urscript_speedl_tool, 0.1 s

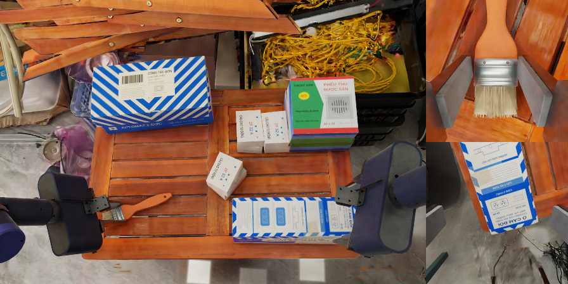R 183 724 148, -21 98 4, 30 3 95, 90. L -273 865 185, 43 89 17, 37 0 -93, 36. Camera 884, -7 93 37, 100 7 0

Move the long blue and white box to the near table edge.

speedl(in_tool([0.093, -0.012, 0.107, 0.10, 0.01, -0.40]), a=5) # right
rq_move(1) # right
speedl(in_tool([0.079, -0.015, -0.129, 0.00, 0.02, 0.02]), a=5) # left
rq_move(255) # left
